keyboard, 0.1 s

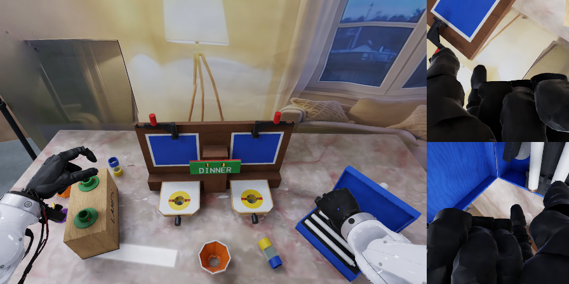R 338 619 337, 4 98 19, -5 19 -98, 28, tips -16 -131 180, -14 -172 183, -18 -134 104, -4 -136 98, 14 -135 95. L -302 451 379, 92 -2 38, -38 0 92, 24, tips 11 137 194, 11 171 182, 1 131 108, 14 131 99, 30 132 94. Camera 723, 0 70 71, 100 0 0

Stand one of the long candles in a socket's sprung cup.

R> s3 i1 e2 j3 x5
